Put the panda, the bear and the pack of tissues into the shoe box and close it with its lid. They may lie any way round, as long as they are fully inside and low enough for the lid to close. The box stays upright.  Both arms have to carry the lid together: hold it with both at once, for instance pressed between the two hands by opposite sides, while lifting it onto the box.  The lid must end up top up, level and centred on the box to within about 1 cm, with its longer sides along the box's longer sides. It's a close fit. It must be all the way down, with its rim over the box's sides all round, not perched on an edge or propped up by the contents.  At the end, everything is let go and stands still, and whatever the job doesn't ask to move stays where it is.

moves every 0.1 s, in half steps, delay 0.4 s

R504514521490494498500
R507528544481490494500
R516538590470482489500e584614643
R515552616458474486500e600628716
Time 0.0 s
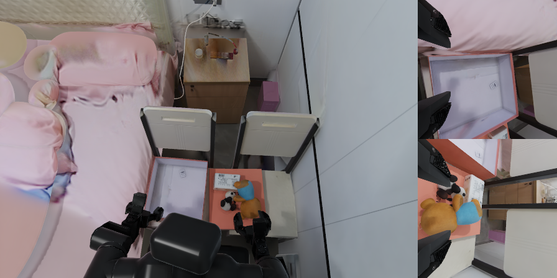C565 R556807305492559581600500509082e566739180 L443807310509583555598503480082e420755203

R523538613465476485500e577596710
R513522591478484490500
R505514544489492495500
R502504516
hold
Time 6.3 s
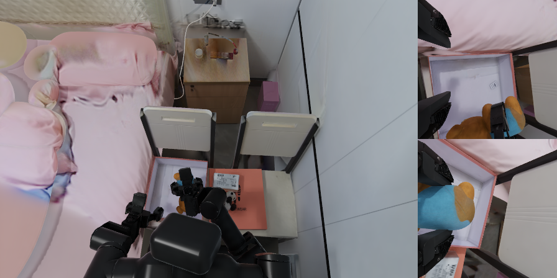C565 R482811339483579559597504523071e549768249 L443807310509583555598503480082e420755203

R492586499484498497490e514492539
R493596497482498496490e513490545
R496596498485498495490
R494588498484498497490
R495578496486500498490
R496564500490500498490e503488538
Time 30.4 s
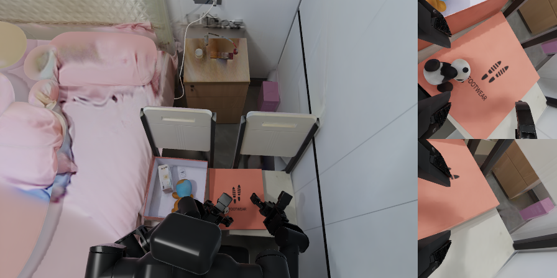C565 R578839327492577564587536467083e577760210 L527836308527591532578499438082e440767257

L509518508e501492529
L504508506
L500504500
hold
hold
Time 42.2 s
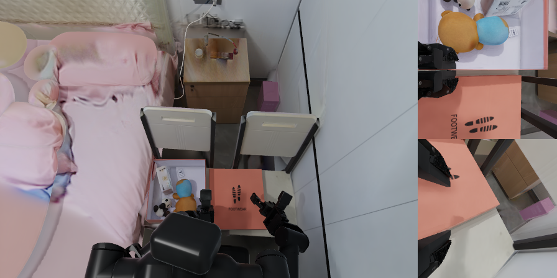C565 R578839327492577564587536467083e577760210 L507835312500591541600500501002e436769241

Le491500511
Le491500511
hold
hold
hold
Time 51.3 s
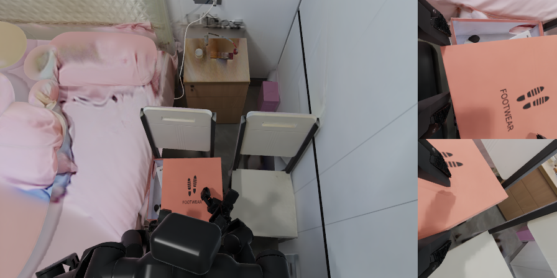C565 R514817329496571570588536469082e563764212 L460824291506589545599502483083e384742230

R437510479496490505500 L490486518505498493500
R456508476496490505500 L505484518505498493500
R464508478496492505500 L516484518505500493500
R467508477496492505500 L516484518505500493500
R467506477495494507500 L516484518505500493500
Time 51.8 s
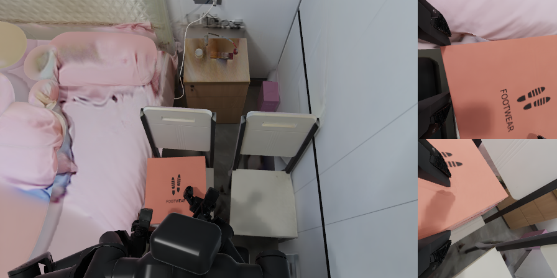C565 R498818330496571571588536469082e557767219 L445826292506589545599502484083e374728231

R467506477495494507500 L516484518505500493500
R467506477495494507500 L516484518505500493500
R467506477496492505500 L516484518505500493500
R463506480496496505500 L509486524505502493500
R460508481494498504500 L501490527505504493500
R461514479497496503500e509504519 L503500523506502492500
R466520479499494502500e524504526 L509508519508500492500
R467528477497492501500 L513512515508498492500
R470530478497494503500 L515514511506498492500
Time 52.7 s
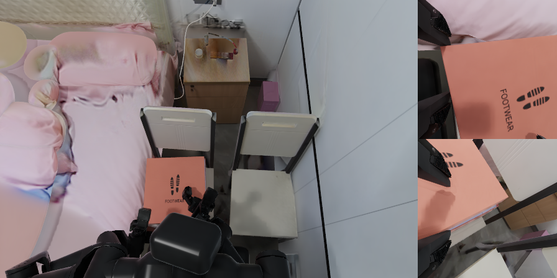C565 R497819330497571570588536467082e557767220 L444826293507589545598501482083e373727231

R476522481497494503500e519502517 L520504515505498493500
R481514483497494503500e527500523 L526492520505498493500
R487508490497492503500 L532486527504500495500
R491508490496494505500 L536486529504500495500
R487506494496494505500 L530486531503498493500
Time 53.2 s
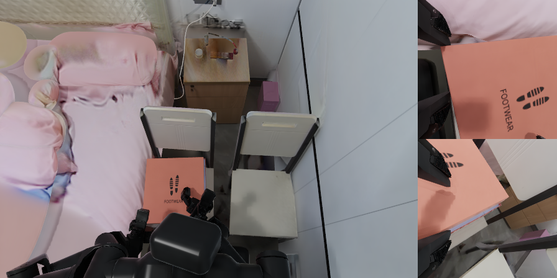C565 R497823329498571571588535468082e560767224 L443832293509588547598499482083e374728230

R477506499496494505500e513500525 L522486534503498493500
R474508500496494505500e512502532 L516484538505500493500
R474506500497494503500 L516484538505500493500
R475510491497494503500 L518484528504498495500
R474512484496494505500 L517486521
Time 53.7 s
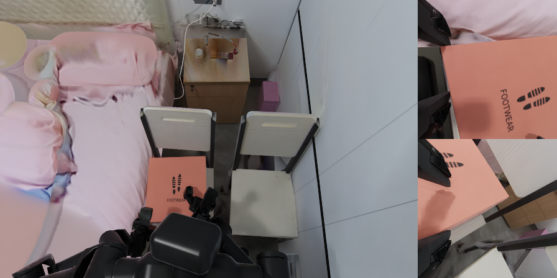C565 R499823332497571571588535468082e564768228 L446833295508588546598500483083e376732230

R473520482492494508500 L516488518501500498500
R475526483491496511500e511498516 L518490519498500499500
R477528483492496509500e514498517 L520490520500500500500
R475526483492494508500 L520492520500498500500
R472526479494494508500 L517498516
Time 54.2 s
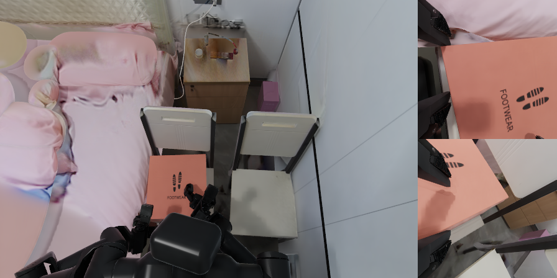C565 R499825334497571570588535468082e566768233 L445833298507589546598501483083e377734231

R470524478495494507500 L518502514502498494500
R472522475496494505500 L518502514505500493500
R471520476496494505500 L518502514505500493500
R471516476496494505500e502500510 L517498512503498493500
R473514477497496503500e506500511 L517496512503498493500
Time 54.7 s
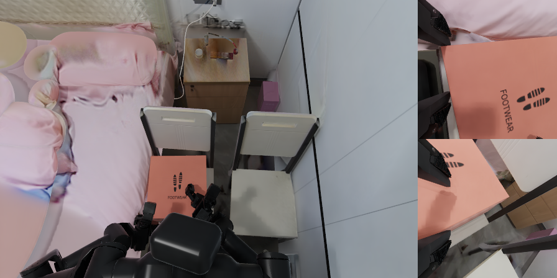C565 R500830335494573568586538467082e568767236 L446835298504590543598504483083e379737232

R472510479497494503500 L518492514503498493500
R473510477497494503500 L519490512502500494500
R473508477496494505500 L520488513502500494500
R473506477496494505500 L520488513504498495500
R473506477496494505500 L520488513505498493500
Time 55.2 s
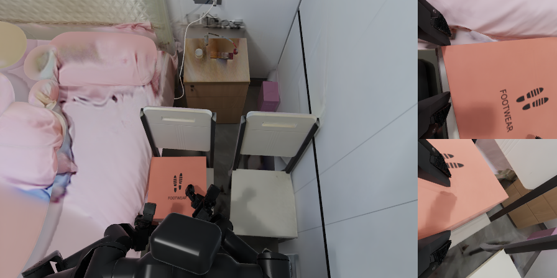C565 R499832335494573568586538466082e568767237 L445838299504590543598504483083e380738231

R473504477496494505500 L519488512503500493500
R473504477496494505500 L519486512503500493500
R473506477497494503500 L519486512503500493500
R472506479497494503500 L519486512503500493500
R472506479496494505500 L519486512503500493500
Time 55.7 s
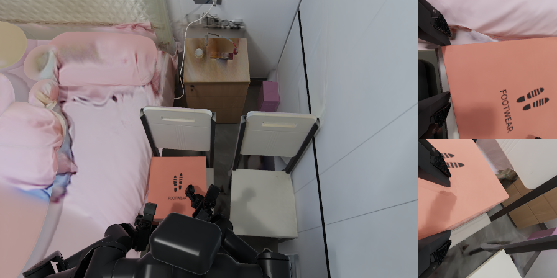C565 R500833335494573568586538466082e568767238 L445838299504590543598504483083e380738231

R472506479496494505500 L519486512502498494500
R472504479496494505500 L519486512502498494500e507506494
R474504480497496503500 L520486515505500493500
R474506480497496503500 L520486515505500493500
R472504479496494505500 L519486512503500493500
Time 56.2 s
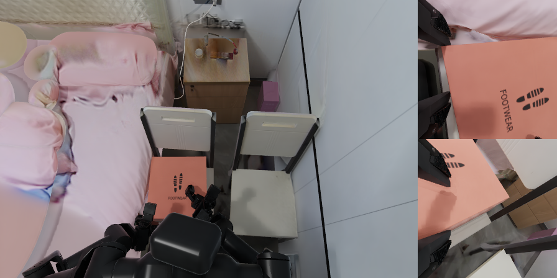C565 R499833335494573568586538467083e569767238 L445838299504590543598504483083e380738231

R472504479496494505500 L519486512503498493500
R472504479496494505500 L519486512503498493500
R474504480496494505500 L520486513502500494500
R474504480496494505500 L520486513502500494500
R474504480498494504500 L520486515505500493500
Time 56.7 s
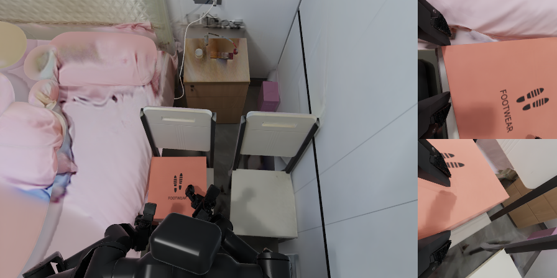C565 R499833335494573568586538466083e568767238 L445838299504590543598504483083e380739231

R474504480498494504500 L520486513505498493500
R474506480496496505500 L519486511503498493500
R473506477496496505500 L519486511503500493500
R473506477496496505500 L519486512503500493500
R473506477496494505500 L519486512502500494500
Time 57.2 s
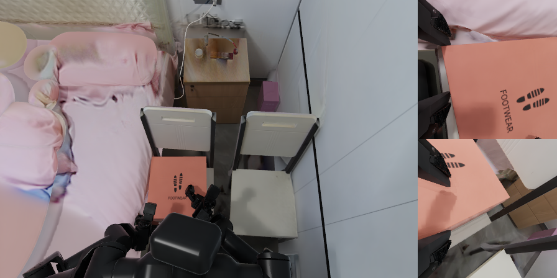C565 R499833335494573568586538467083e569767238 L445838299504590543598504483083e380739231

R473506477497494503500 L519486512502500494500
R475506478497494503500 L519486512503500493500
R474504480496496505500 L520486513503500493500
R474504480496496505500 L519486512503500493500
R475506478496496505500 L519486512505500493500
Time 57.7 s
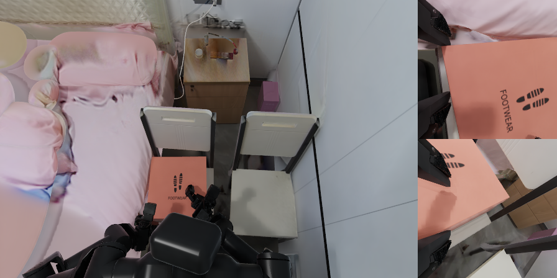C565 R499833335494573568586538467083e569767238 L445838299504590543598504483083e380739231

R474506480496496505500 L519486512504500495500
R474504480496494505500 L519486511502498494500
R474504480496494505500 L519488511502498494500
R474504480497496503500 L520488513503500493500
R474504480497496503500 L520486513503500493500
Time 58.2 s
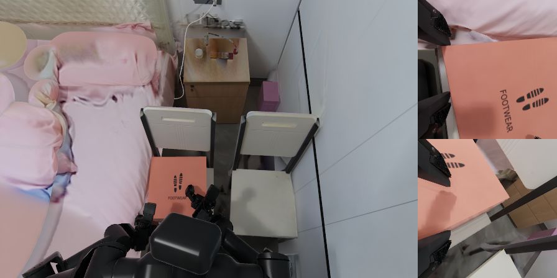C565 R499833335494573568586538467083e568767238 L445838299504590543598504483083e380739231

R472504479496494505500 L519486512503500493500
R472504479496494505500 L518486514502500494500
R472504479496494505500 L519486512502500494500
R472504479498494506500 L519486512505500493500
R474504480498494506500 L519486512505500493500
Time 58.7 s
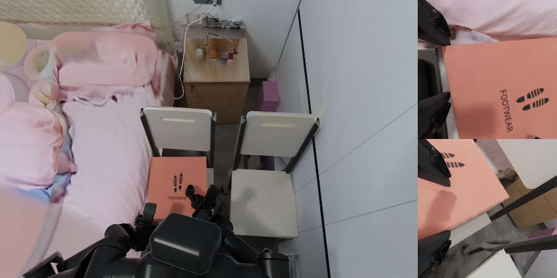C565 R500833335494573568586538466083e568767238 L445838299504590543598504483083e381739231

R474504480496496505500 L519488512503500493500
R475506478497496503500 L521488511503500493500
R472504479496496505500 L519486512502500494500
R472504479496494505500 L519486512502500494500
R472504479496494505500 L519486512502500494500
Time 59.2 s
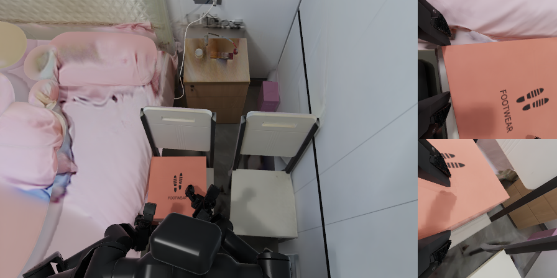C565 R499833335494573568586538467083e569767238 L445838299504590543598504483083e380739231

R472504479496494505500 L519488511503500493500
R472504479496494505500 L519488511503500493500
R478504481497496503500 L515488506502500494500
R485502485 L511490505
R498500488498498504500 L500496496502500496500
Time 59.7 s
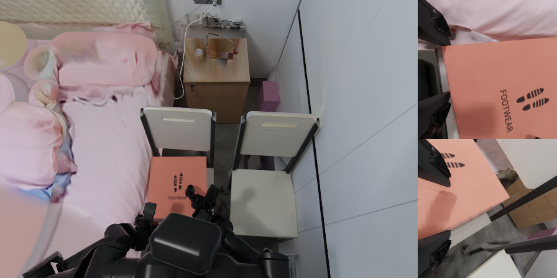C565 R499833335494573568586538467083e569767238 L445838299504590543598504483083e380738231

R511498496499498502500 L490500487501500498500
R514474497 L487474485
R516444503501502498500 L486448487
R510422507 L490426498
R505416504 L492420499
R504432506 L494436499
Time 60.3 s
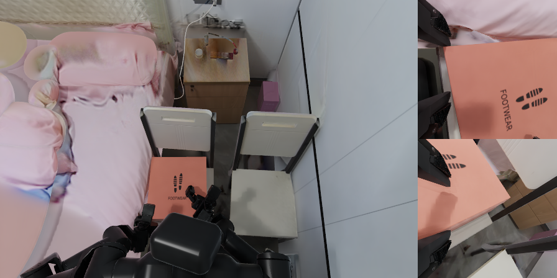C565 R500831333493574567586538467083e571767238 L444836296505590543599502483083e378735231

R502452505 L496456500e486472507
R504480502 L496480498e496490500
R504494502 L497492501
L496498498
hold
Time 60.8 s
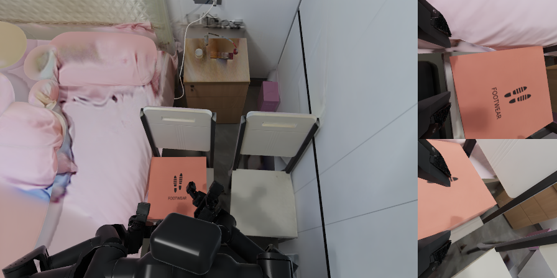C565 R502815334493574567586538467083e574766239 L443820296505590544599502483083e372725233

hold
hold
hold
hold
hold
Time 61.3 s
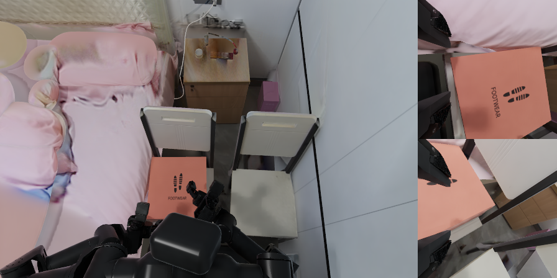C565 R502814334493573568586538467083e575765239 L443819296505590544599502483083e371724233

hold
hold
hold
hold
hold
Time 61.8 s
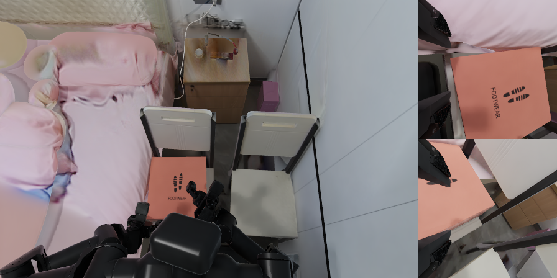C565 R502814334493573568586538467083e575765239 L443819296505590544599502483083e371723233

hold
hold
hold
hold
hold
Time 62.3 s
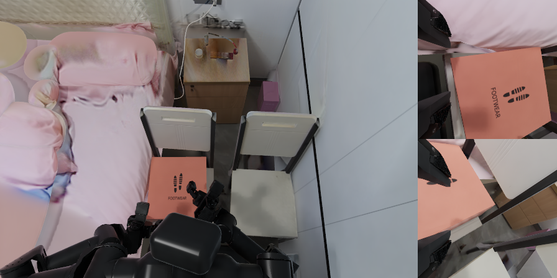C565 R502814334493573568586538467083e575765239 L443819296505590544599502483083e371723233

done
